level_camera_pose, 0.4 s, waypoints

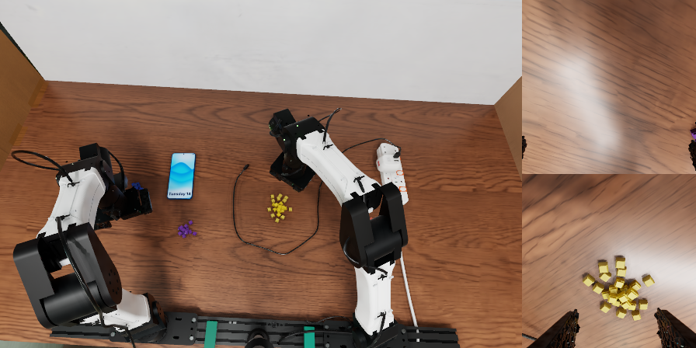R 95 792 381, -1 100 1, 81 1 -59, 45. L -326 798 278, 1 100 -1, 94 0 34, 95. Camera 884, 2 89 46, 100 -2 0
R524698345499600501581501441045 L418699320501600499594500534095

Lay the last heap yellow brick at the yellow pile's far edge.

R522687338498600503600502499095 L418700320501600499594500534095
